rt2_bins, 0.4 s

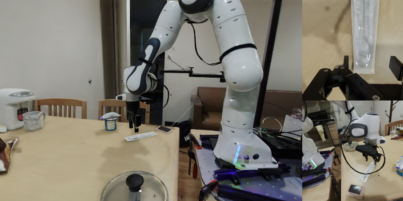R 465 -170 61, -3 2 -100, -64 77 3, 69. Camera 252 618 420, 14 -96 -23, -99 -15 2

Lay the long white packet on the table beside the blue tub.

0 124 131 122 128 128 128 56
